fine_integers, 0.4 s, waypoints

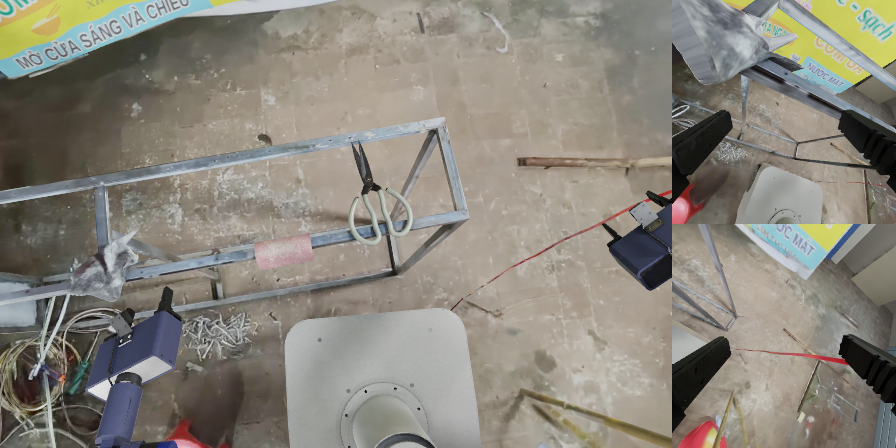R 454 -414 1036, 59 2 -81, 51 -79 35, 82. L 364 432 1018, 78 1 -63, 32 -87 38, 82. Camera 306 111 1952, 18 -1 -98, -8 -100 0
45420,-41426,103634,26720,9283,8751,8159,36414,43187,101804,25653,6908,12268,8197

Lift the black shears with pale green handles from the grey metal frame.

46370,-39002,103594,27622,8885,8948,8087,36413,42995,101729,25653,6908,12268,8132
